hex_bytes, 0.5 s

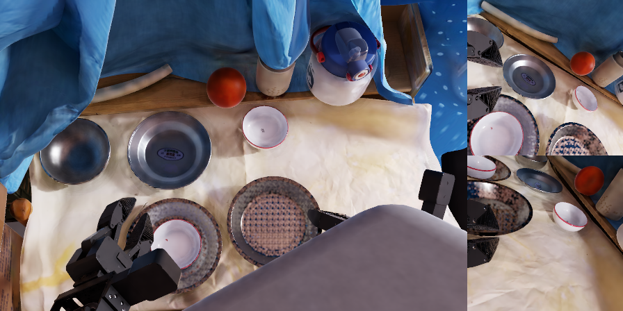R 143 859 204, -65 61 46, 72 69 10, 9. L -151 769 189, 16 63 76, 52 60 -61, 27. Camera 887, 0 94 34, 100 0 0

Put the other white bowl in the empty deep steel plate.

8097ED7FD8088067FBC9E7126CC9C098F71D3FAB3A
